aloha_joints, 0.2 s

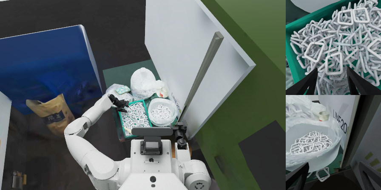R joints 31 -4 -2 125 -5 -26 0, 442 -244 164, 92 1 -38, 1 -100 -1, 89. L joints 56 45 -81 -68 24 -8 63, 616 180 92, -11 -65 -75, -98 22 -4, 53. Camera -113 44 1509, 53 0 -85, 0 -100 1
[0.982, 0.783, -1.415, -1.189, 0.425, -0.131, 1.098, 0.59, 0.543, -0.075, -0.042, 2.186, -0.089, -0.461, 0.005, 0.99]

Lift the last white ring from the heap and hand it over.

[0.967, 0.764, -1.421, -1.158, 0.421, -0.149, 1.080, 0.61, 0.543, -0.075, -0.042, 2.186, -0.089, -0.461, 0.005, 0.99]
